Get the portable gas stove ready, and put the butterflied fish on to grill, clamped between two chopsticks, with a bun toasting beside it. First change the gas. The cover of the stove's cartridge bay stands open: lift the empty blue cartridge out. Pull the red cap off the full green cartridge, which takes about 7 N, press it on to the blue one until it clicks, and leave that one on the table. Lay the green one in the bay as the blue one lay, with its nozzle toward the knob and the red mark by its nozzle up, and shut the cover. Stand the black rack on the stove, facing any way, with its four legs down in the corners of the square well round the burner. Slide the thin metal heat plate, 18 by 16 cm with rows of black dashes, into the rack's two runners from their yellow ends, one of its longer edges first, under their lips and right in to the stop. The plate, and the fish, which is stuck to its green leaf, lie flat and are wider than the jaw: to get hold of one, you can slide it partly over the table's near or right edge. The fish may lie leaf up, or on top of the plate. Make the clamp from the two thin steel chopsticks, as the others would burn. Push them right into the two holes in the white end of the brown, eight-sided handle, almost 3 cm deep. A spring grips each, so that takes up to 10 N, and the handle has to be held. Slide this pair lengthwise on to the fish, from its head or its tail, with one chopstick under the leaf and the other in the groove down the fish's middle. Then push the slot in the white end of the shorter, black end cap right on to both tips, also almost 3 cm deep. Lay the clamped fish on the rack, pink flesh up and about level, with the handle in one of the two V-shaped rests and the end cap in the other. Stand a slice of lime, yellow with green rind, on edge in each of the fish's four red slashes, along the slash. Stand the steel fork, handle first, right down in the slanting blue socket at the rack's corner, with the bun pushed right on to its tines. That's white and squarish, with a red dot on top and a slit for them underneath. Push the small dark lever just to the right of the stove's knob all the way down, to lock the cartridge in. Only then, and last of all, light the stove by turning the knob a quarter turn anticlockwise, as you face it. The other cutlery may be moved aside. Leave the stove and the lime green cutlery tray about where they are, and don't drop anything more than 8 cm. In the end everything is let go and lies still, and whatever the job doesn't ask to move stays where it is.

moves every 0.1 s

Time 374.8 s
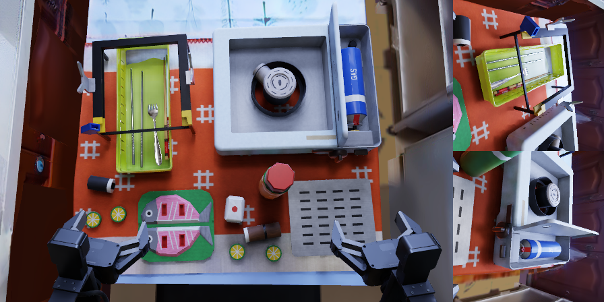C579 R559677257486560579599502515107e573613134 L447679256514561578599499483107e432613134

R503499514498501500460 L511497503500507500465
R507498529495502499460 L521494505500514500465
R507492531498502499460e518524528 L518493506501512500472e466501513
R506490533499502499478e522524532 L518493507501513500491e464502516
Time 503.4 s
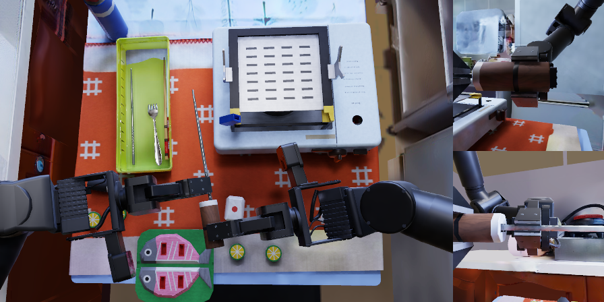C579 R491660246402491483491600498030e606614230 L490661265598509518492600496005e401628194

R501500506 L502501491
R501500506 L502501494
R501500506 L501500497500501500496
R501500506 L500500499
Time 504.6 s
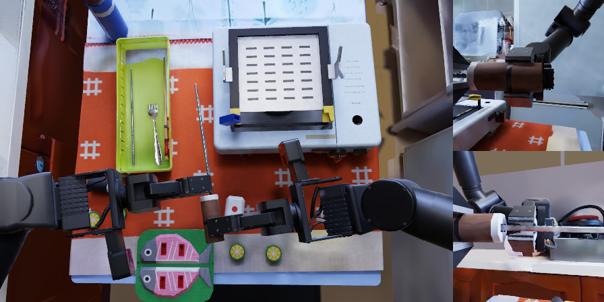C579 R491660249402491485491600499030e606614230 L490661266598507517493600496014e401628196

R500500498 L498501503
R500500498 L498501503
R500500498 L498501503
R500500498 L498501503
R500500498 L498501502
L498501502
L498500502
L498500502
L498501502
L498501503
L498500503
L498500502
L499501502
L499500502
L498500502
L498500503
L498500503
L498500503
L498500503
L498500503
L499500502
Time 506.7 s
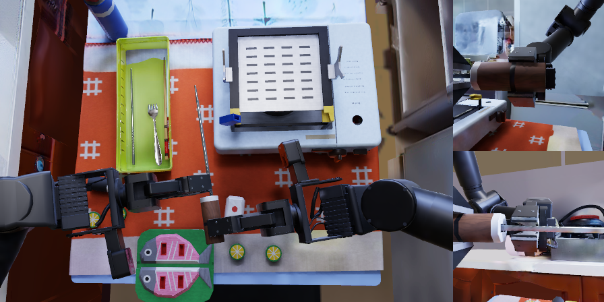C579 R491660248402491484491600499030e606614230 L490661266598508517493600496014e401628196

hold
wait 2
L484502501500500504500
L469504501499500508500
L470504501499500507500
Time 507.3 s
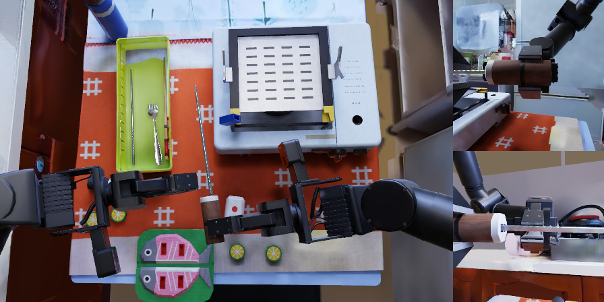C579 R491660248402491484491600499030e606614230 L483661267598514517487599496014e397625196

L480507504499501511500
L484512508498501516500
L484511512499502518500
L485511512499502518500
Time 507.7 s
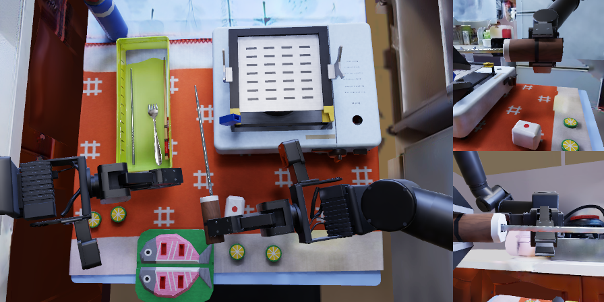C579 R491660248402491484491600499030e606614230 L476667270592536515465593493014e393621199

L484510513499502519500
L484511512498501519500
L485510513498501518500
L486511512499502518500
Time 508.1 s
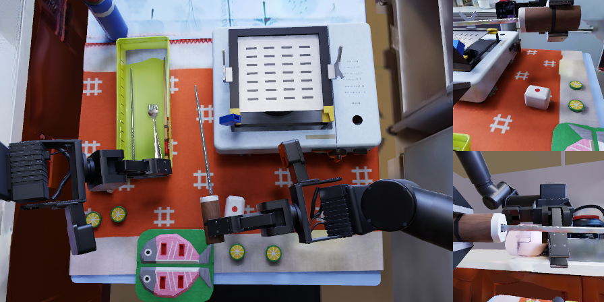C579 R491660248402491484491600499030e606614230 L469672275579560512441580491014e391617205

L484511514499502518500
L484510514498501518500
L484510514498501518500
L485511514499502518500
